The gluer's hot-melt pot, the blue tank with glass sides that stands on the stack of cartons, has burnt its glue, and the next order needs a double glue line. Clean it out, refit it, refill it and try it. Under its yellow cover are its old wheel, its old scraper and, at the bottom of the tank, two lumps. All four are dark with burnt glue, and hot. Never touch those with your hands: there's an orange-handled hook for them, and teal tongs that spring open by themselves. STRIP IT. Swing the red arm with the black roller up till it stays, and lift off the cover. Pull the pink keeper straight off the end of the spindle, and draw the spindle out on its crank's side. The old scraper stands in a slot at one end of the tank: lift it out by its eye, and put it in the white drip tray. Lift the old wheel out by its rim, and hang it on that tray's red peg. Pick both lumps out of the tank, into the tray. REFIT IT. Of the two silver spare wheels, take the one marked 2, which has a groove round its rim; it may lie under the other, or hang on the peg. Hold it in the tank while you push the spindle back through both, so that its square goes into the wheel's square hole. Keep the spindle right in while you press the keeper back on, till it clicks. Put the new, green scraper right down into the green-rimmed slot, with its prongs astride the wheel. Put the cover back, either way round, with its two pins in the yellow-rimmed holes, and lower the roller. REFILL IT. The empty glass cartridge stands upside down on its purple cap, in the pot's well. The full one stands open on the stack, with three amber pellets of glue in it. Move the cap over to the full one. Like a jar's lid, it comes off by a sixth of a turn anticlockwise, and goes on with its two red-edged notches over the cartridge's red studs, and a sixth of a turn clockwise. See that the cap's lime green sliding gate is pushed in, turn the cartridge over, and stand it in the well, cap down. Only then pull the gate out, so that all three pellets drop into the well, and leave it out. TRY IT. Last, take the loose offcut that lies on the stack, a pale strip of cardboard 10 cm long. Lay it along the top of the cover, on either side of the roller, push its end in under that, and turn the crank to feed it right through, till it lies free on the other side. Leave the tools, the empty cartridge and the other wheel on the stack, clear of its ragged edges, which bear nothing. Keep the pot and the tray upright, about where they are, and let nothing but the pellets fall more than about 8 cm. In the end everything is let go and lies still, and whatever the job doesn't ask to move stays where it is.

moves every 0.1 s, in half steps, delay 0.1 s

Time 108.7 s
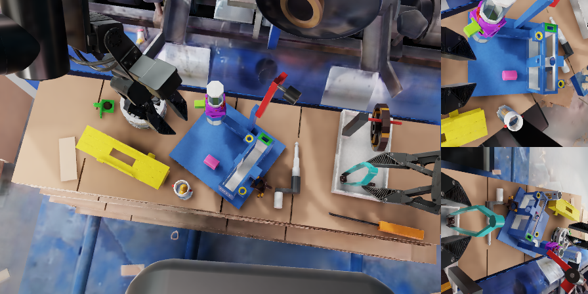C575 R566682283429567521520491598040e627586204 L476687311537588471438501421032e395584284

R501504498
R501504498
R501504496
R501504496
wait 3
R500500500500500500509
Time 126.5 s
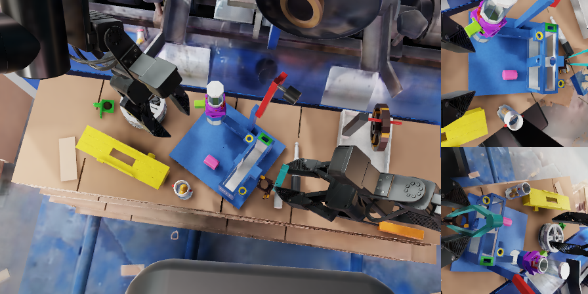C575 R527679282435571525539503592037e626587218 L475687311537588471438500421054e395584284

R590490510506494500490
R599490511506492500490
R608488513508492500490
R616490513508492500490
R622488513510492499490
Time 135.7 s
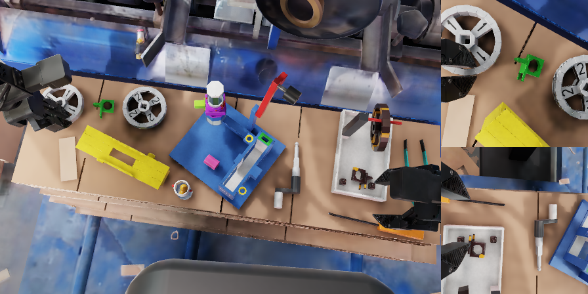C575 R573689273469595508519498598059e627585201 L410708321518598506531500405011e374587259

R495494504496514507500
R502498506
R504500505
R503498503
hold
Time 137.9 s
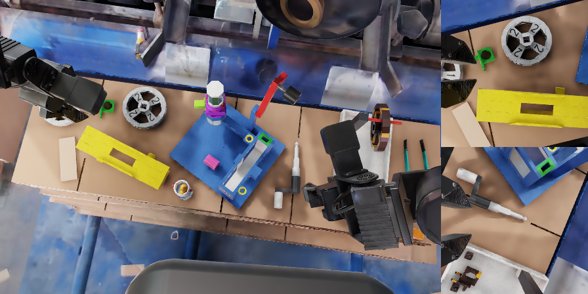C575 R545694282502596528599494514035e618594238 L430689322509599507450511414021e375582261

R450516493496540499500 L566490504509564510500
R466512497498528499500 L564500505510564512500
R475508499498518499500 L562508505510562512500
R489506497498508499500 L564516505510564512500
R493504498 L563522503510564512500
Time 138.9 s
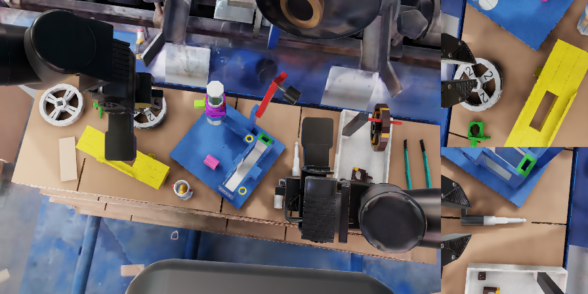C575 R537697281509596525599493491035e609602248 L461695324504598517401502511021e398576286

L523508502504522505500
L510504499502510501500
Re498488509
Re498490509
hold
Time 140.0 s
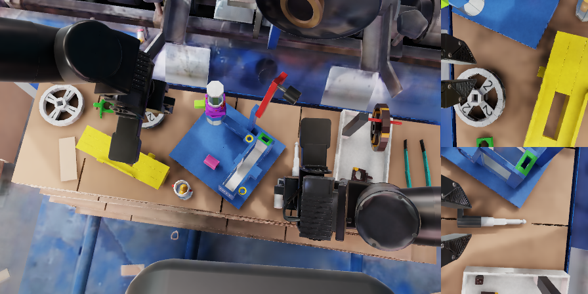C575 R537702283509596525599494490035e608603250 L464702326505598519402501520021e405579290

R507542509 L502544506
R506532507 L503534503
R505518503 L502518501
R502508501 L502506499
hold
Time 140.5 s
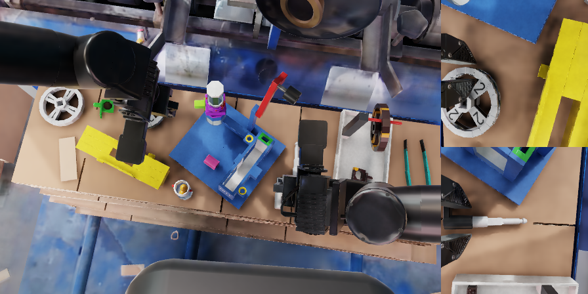C575 R538709284509597525599493490035e606605250 L465708327504598518402500521021e409583292

hold
hold
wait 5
R502498501502500499474 L498500499499506498485
R504498501502500499474 L498500499499510498485
R503500497500500500480 L496498499500506500490
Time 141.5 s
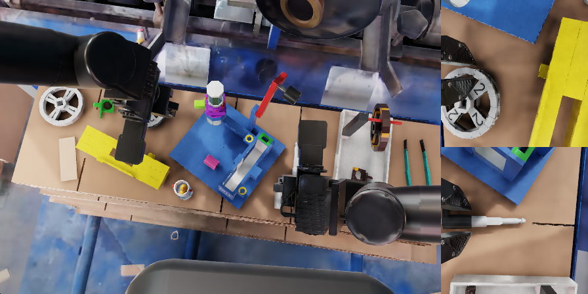C575 R538709285509596525599493490019e606605250 L465709326505598518403501525014e409582292

R502500499500500500490 L496498501501502502493
R502482499500500500490 L498478501500500500493
R502464499500500500490 L499458498500500500493
R499448498501488502490 L501432498499500498490
R498440494502476501490 L507416496498502494490
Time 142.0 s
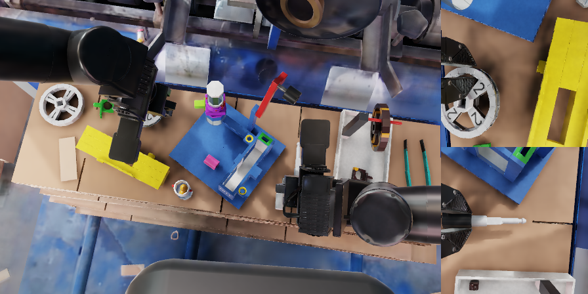C575 R538703283508597525600494494019e609602249 L464702325505598517403500525014e405579290

R500456485503458503490 L525408472492504477490
R498478478504444507490 L540408445485508461490
R505486474504442505490 L546410427478510452490
R503486474503442503490 L547412422478508450490
R502486477505442505490 L553416423476508446490
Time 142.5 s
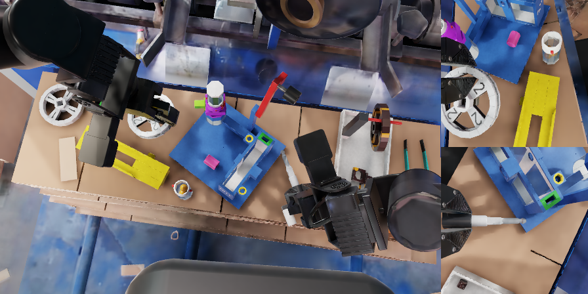C575 R536697276487596526588499547020e615591244 L477678307543590497414542530014e392573281

R502486477505442505490 L554418420474510445490
R504488476503452503490 L558432434472512444490
R501488483503460503490 L563444445471512442490
R501492487501470502490 L564470463472512444490
R502494493501482502490 L569486472469514442490
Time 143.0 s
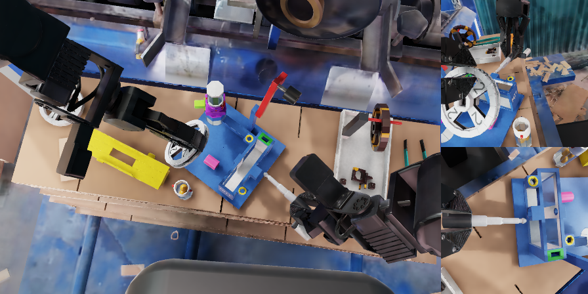C575 R536695271475595520565501576020e618585240 L492662293579555473449583522014e391579279

R502496499502492501490 L572500484467516443490
L573508488468516445490
L568516489472514452490
L561522489476512459490
L537532492486506479490
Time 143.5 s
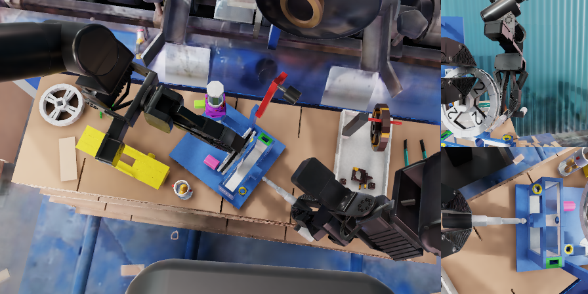C575 R536695270474594520563501578020e619584239 L510662292589502455499600501014e409596290

L514542492495502495490
L501524498
L501508498
hold
hold
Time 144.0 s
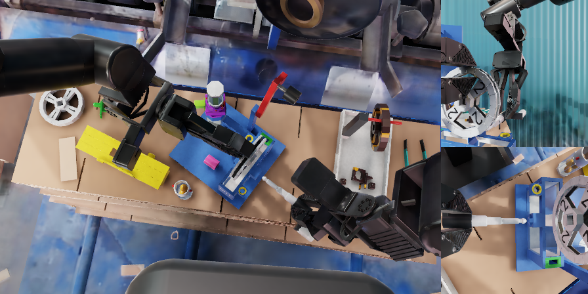C575 R536695270474594520563500578020e618584240 L511666291589500454500600500014e417603292

hold
R498500501499500496490 L501504502494500500490
R497500503496498493490 L501512504486498502490
R493500506 L502520499490498503490
R498500509 L499522496
R499500502 L499520498
R496500501 L499522498
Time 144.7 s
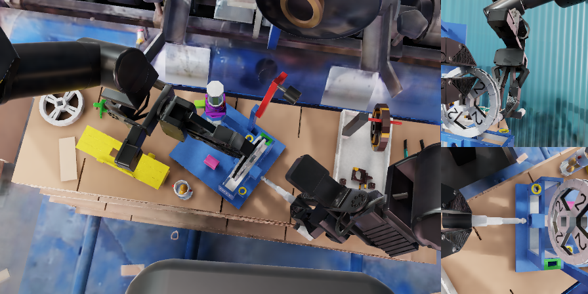C575 R536695271476595519562500579020e617584243 L511670292589498455499600494014e420606291

R497500503 L499522498
R497500503 L499522498
L501522498
R496500501 L501518498
R495500504 L499518496
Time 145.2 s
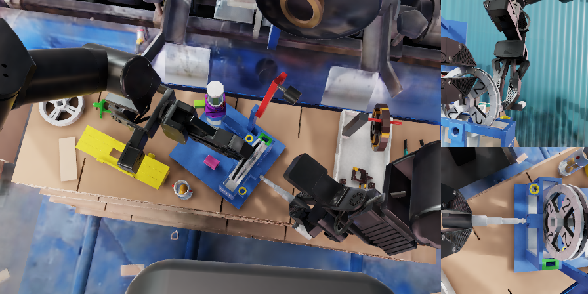C575 R535694272477595519562500579020e616584244 L511675292589498455499600494014e423609291

R491500507 L499520498
R490502507 L499522498
R490502507 L499522498
R490502507 L499522498
R490500507 L499522496
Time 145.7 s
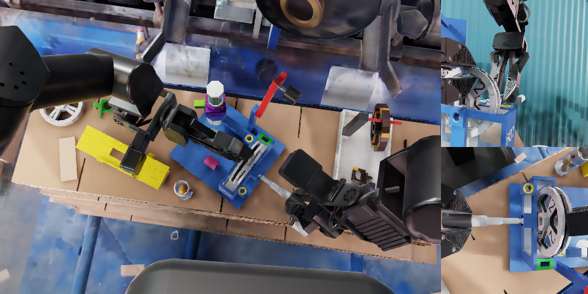C575 R533695274477595519562500579020e614584247 L511680292589498455499600494014e426613290

R490500507 L499522496e509524489
R490502507 L499522498e509526489
R493502504 L502510501
L501504498
hold
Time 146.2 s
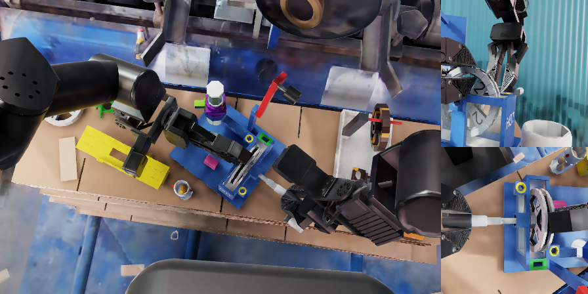C575 R531695275477595519562500579020e613584249 L511683292589498455499600494014e428616289

hold
hold
R493500504
R488500508
R484500511
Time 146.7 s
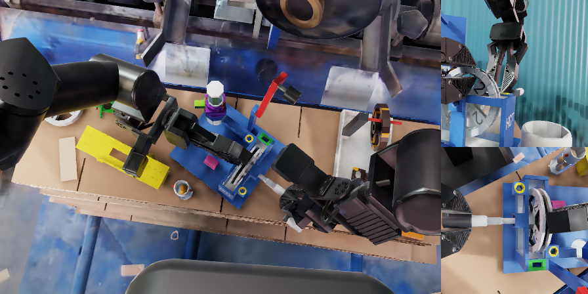C575 R530695276477595519562500579020e612584251 L511683291589498455499600494014e428616289

R484500511
R485500513
R485500513
R485500513
R484500511
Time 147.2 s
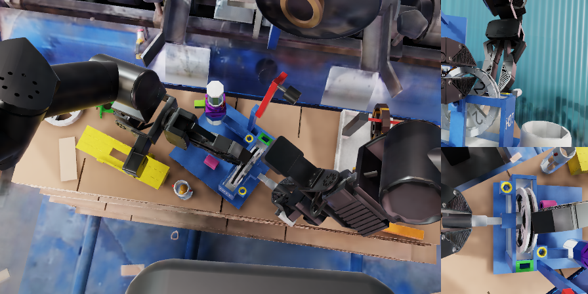C575 R526695279477595518562500579020e609585254 L511683291589498455499600494014e427616289

R485500513
R483500513
R483500513
R485500513
R490500507
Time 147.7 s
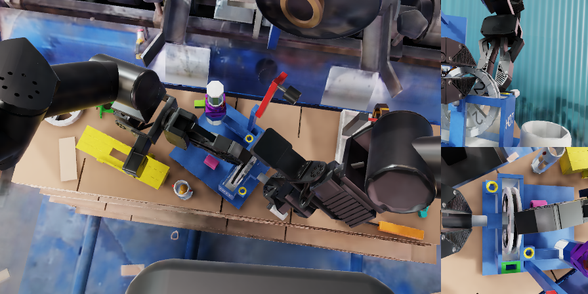C575 R522695282477595518562500579020e605585258 L511683291589498455499600494014e427616289

R488500508
R484502511
R485502513
R487502512
R491502507
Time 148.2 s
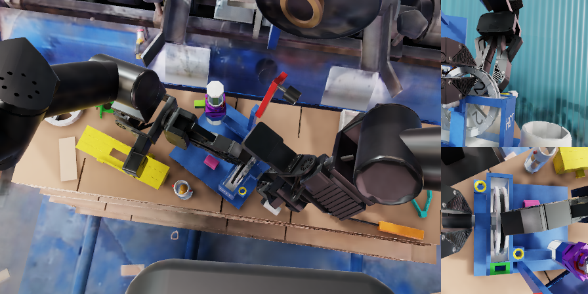C575 R519695284477595519562500579020e602585261 L511683291589498455499600494014e427616289

R497502503
hold
hold
L500500500500500500514
L500500500500500500508
L500500500500500500505
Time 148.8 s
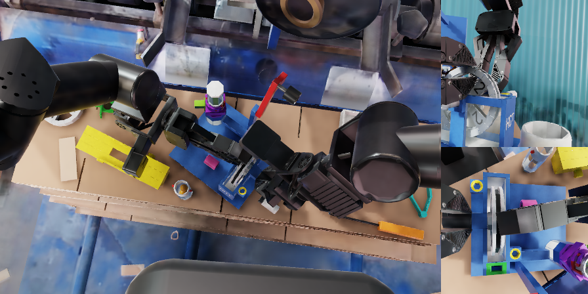C575 R519695284477595519562500579020e602585261 L511683291589498455500600494020e427616289

hold
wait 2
L482502509
L464502519
L457508523490490522500
L458514522482480545500
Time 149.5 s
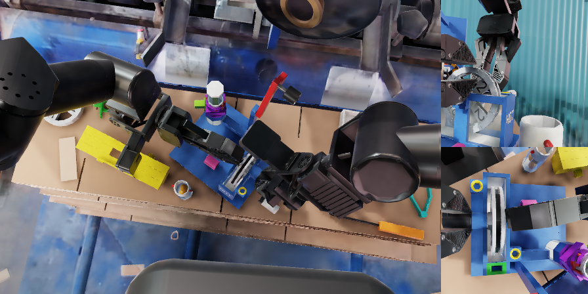C575 R519695284477595519562500579020e602585261 L505686293591507459487598488020e421612288

L462506519479474552500
L469502517477472552500
L471500515477472552500
L470504513477474552500
L470504513478474554500
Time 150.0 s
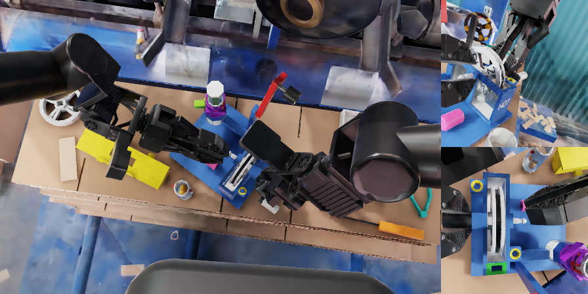C575 R519695284477595519562500579020e602585261 L498690296585547475447575460020e405599287

L474504510478474554500
L476500509478474554500
L476502509478474554500
L479500508479474552500e492452500
L481502507478474554500e512458511
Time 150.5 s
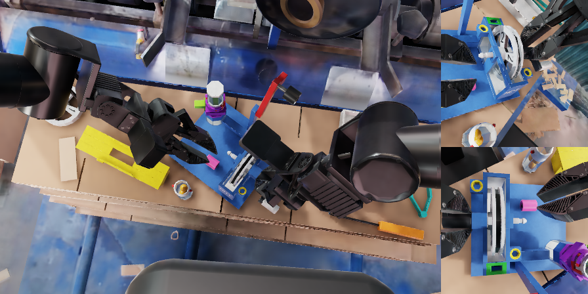C575 R519695284477595519562500579020e602585261 L491694297559578479432533434020e399586286

L488498508480478547500
L494496508486484539500
L496498507491488527500
L499498504495494518500
L501500504496496509500
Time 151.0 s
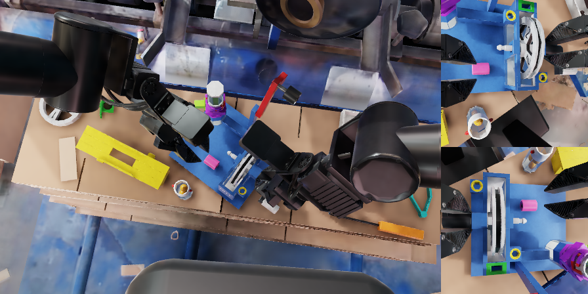C575 R519695284477595519562500579020e602585261 L487696298534590474438501422020e404580290

L505498505
L502498508
L502498506
L503498503
hold
hold
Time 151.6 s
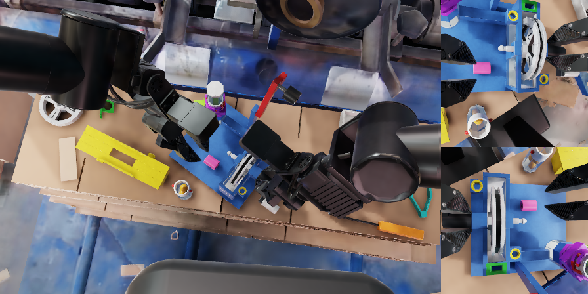C575 R519695284477595519562500579020e602585261 L487695298533590473438500421020e406579291

hold
hold
R498500501 L505506503502496499512
R498498501 L511514503502494499512
L514528492500496500509
L515540487
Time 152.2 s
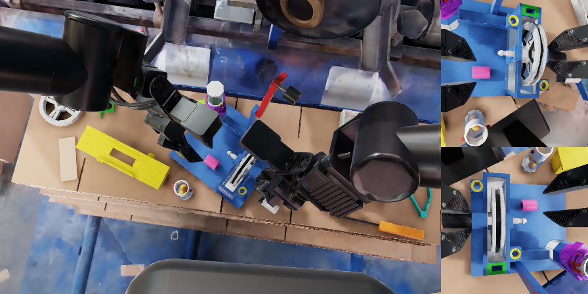C575 R519695284477596518562500579020e602585261 L490699299535591476441501419031e408581291

L512540484
L511536487
L509530489
L507526490
L502514493
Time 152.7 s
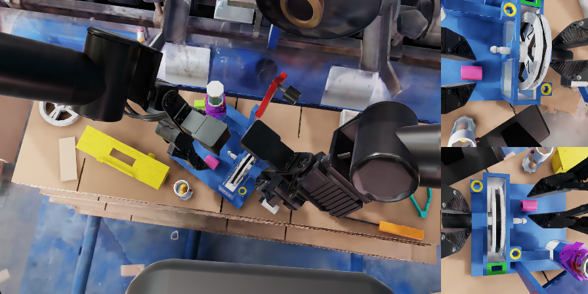C575 R519695284477596518562500579020e602585261 L492706296535591476441501419031e411585293

L499506498
hold
hold
hold
hold
L499502498498504501478
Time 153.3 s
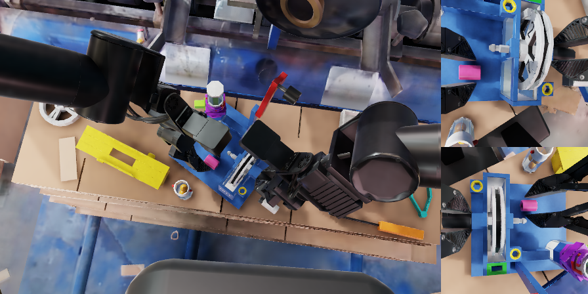C575 R519695284477596518562500579020e602585261 L492706296535591476441501419031e412586293

L499500498498506501478
L500500500500504500484
L499500498500502500490
L500480500501500498490
L501458502503500497490
